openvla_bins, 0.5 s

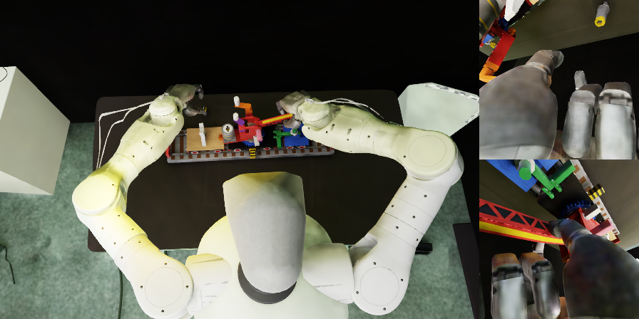R 149 -138 1224, -16 30 94, 14 95 -28, 13, tips -28 -86 195, -26 -105 196, -15 -76 99, 4 -80 92, 22 -87 79. L -133 -198 1271, 40 18 90, -18 -94 27, 30, tips -35 85 195, -33 122 194, -12 79 97, 5 80 91, 24 86 80. Camera 1301, -1 -32 -95

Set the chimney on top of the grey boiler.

128 128 128 128 128 128 11 128 128 128 128 128 128 128 128 128 128 128 128 128 128 128 123 124 147 117 134 117 85 128 128 128 128 128 128 128 128 128 128 128 128 128 128 128
